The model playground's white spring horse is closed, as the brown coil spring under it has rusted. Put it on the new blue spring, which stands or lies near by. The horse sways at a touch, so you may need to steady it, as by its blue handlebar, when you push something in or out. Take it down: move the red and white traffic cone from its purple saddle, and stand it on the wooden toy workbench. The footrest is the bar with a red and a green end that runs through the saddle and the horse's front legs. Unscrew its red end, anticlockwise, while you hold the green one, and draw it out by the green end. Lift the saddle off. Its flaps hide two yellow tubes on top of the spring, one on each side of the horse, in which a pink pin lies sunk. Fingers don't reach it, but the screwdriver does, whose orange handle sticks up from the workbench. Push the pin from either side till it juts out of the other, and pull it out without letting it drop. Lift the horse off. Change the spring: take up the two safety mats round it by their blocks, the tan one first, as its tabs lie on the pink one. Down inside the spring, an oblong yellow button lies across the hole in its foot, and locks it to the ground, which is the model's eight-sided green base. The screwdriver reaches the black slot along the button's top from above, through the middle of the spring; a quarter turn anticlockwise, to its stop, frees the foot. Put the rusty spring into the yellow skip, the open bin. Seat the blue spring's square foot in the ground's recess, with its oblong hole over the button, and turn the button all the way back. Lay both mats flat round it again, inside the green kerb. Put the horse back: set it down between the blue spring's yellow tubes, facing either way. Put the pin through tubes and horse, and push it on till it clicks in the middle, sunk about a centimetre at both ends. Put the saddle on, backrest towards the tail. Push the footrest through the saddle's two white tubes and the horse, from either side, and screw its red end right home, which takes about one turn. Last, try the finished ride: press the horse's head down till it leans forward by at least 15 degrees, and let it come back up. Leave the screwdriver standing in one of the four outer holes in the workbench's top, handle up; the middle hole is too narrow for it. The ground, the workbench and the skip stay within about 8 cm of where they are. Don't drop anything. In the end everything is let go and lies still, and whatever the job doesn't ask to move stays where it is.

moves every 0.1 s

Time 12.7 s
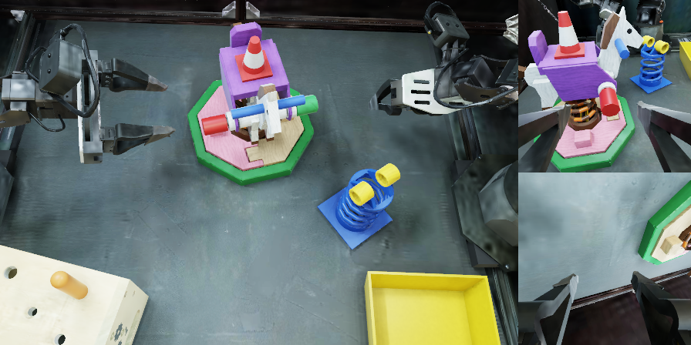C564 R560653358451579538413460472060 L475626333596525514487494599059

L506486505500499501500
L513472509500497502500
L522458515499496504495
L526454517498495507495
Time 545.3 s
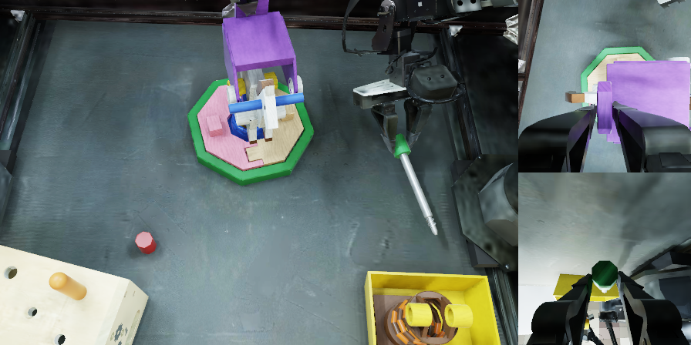C564 R566657335523574437595497531026 L502610365533594505477503597012

L497494499
L496494500
L496494500
L496494500
L496494500
L497493500
L497493500
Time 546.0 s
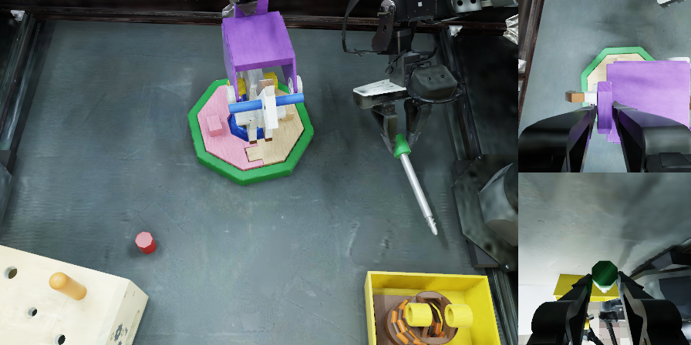C564 R566657335523574437595497531026 L502610365533594505477503597012

L497494500
L498495500
L498496500
L498496500
L498496500
L498496500
L498496500
L498497500
L498498500
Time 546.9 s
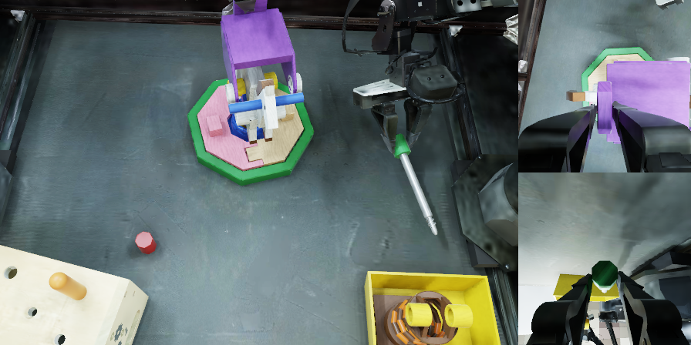C564 R566657335523574437595497531026 L501609365534594506477502597012

hold
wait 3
L499503499
L499507497
L500505498
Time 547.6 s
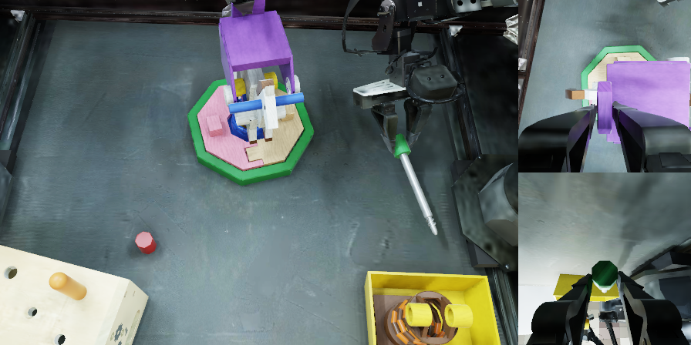C564 R566657335523574437595497531026 L501610365533594506476502597012

L501505497
L501506497500501500490
L502505497
L501507498
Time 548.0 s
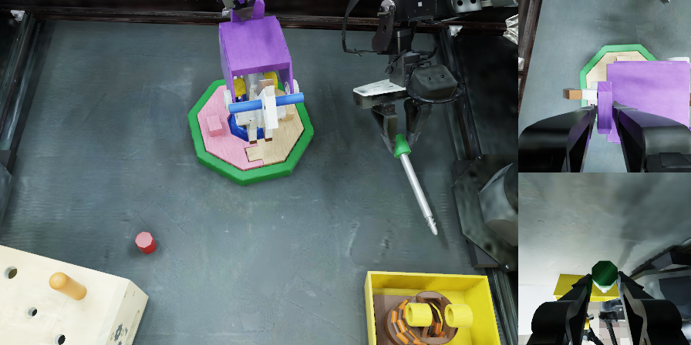C564 R566657335523574437595497531026 L501611364533594506476502597012

L501507498
L501505498
L501503498
L501501498
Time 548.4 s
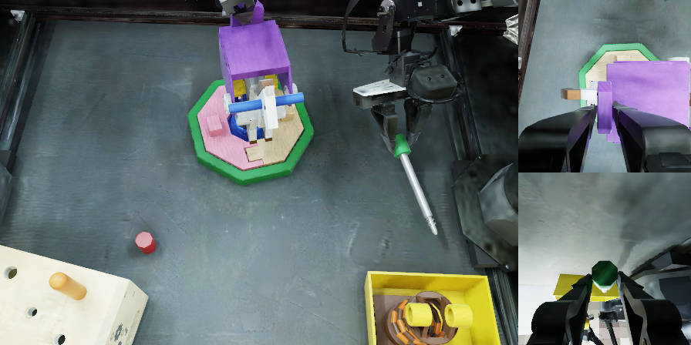C564 R566657335523574437595497531026 L501613364533594506476503597012

L502501498
L502500498
L502501498
L501501499
L501501499
L501500499
L502500499
L502500499
L502500499
L502500499
L502500499
L502500499
hold
